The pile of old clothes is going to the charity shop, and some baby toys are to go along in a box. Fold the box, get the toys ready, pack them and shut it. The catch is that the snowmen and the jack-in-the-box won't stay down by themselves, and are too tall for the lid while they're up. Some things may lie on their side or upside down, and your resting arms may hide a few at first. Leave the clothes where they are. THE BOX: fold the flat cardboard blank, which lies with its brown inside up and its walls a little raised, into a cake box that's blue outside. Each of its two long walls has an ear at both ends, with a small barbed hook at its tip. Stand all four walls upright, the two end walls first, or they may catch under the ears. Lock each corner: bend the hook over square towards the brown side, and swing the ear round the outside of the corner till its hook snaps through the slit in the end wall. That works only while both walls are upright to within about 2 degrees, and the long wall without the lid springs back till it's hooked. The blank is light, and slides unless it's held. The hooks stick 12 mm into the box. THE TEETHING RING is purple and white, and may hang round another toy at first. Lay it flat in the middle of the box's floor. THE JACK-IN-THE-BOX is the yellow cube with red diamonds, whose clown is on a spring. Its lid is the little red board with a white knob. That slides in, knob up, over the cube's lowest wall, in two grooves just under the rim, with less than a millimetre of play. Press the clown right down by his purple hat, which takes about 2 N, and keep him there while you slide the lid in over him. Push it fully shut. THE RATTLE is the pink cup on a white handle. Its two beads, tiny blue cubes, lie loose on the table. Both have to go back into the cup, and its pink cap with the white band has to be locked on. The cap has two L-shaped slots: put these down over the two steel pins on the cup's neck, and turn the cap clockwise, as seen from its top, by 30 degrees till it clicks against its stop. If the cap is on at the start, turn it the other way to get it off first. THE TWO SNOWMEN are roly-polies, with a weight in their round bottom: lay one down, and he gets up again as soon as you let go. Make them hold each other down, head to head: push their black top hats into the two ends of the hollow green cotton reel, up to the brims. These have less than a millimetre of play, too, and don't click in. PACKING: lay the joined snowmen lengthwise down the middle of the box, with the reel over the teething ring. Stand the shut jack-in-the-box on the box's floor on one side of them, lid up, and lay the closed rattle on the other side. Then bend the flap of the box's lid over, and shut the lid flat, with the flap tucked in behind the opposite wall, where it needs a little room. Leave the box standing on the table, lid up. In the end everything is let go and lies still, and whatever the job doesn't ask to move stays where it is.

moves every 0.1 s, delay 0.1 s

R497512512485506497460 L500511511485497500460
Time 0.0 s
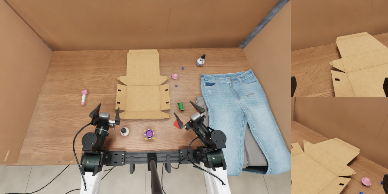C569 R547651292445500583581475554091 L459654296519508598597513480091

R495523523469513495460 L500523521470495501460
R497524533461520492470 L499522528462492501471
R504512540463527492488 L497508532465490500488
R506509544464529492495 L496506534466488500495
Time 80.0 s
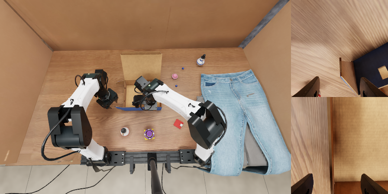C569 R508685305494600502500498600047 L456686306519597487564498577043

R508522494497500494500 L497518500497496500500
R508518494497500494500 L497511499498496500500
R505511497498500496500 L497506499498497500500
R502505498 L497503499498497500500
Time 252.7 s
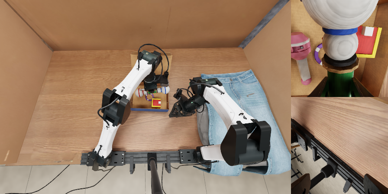C569 R538667285437572470571569514053 L511675324509599486501486401025

L489504507505507510490
L491504506503504507490
L493503504502502506490
L493503503501502506490
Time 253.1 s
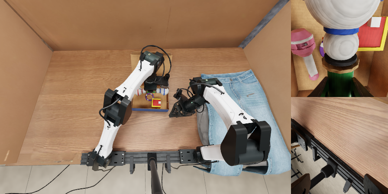C569 R538667285437572470571569514053 L510676325505599488497489401025

L494503503501502506490
L494502502501501505490
L496501501501501503490
hold
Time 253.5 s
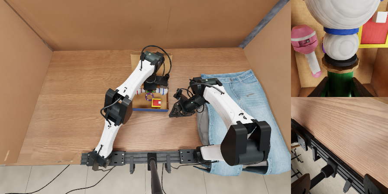C569 R538667285437572470571569514053 L509677326501599490496490401025

hold
hold
hold
hold
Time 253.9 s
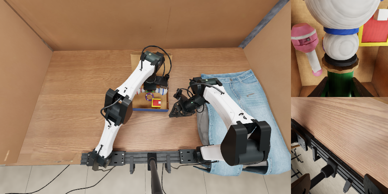C569 R538667285437572470571569514053 L509677326500600490496490401025

hold
L499510498
L498520497
L496528495
L496525494
L498512497
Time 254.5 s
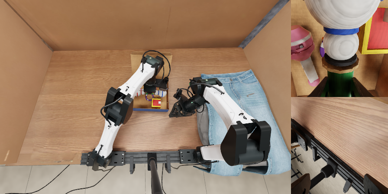C569 R538667285437572470571569514053 L509686326499599489496489401025

L498509497
L499510498
L498512497
L498507497
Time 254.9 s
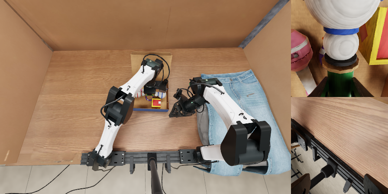C569 R538667285437572470571569514053 L509690326500599490496490401025

L498507497
L499508498
L499510497
L498509496
